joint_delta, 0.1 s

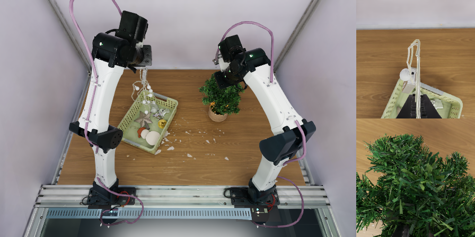R joints 23 106 120 -77 11 0, 405 -171 271, 49 -1 -87, 30 -94 18, 11. L joints -25 118 158 -87 -18 -18, 432 159 375, 72 -1 -70, -1 -100 0, 3. Camera -112 19 849, 51 0 -86, 0 -100 0

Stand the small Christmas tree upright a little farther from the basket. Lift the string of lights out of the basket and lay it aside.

R501492515505513500489 L502497484514500503497
